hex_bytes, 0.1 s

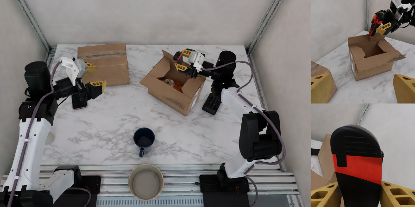R 111 675 581, -90 1 44, 37 -51 78, 39. L -177 611 447, 82 18 55, 56 0 -83, 67. Camera 973, 2 87 49, 100 -3 0

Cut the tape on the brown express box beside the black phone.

80685D7F67FA808877FFF8008008008008008004A0
